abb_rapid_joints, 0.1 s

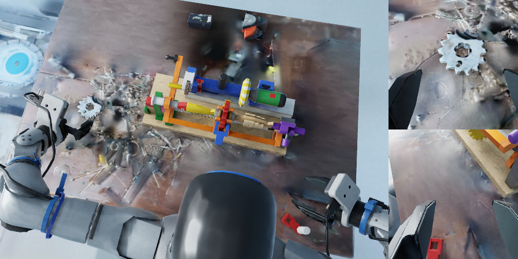R joints 60 -84 -29 -30 59 -12 48, 151 -161 109, 32 80 -51, 90 -42 -9, 56. L joints -18 107 -70 17 -99 -18 -36, 243 377 43, 73 -20 -66, -25 -97 2, 78. Camera -1 41 859, 31 6 -95, 19 -98 0
T_ROB_R: MoveAbsJ [60.2,-84.0,-28.8,-29.8,59.0,-12.3,47.8], vmax, fine, tool0;
T_ROB_R: g_MoveTo 55.7;
T_ROB_L: MoveAbsJ [-17.6,107.3,-70.2,16.7,-98.8,-17.6,-36.1], vmax, fine, tool0;
T_ROB_L: g_MoveTo 78.3;

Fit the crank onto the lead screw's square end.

T_ROB_R: MoveAbsJ [68.3,-77.9,-33.3,-35.9,48.2,-8.7,43.7], vmax, fine, tool0;
T_ROB_L: g_MoveTo 78.9;
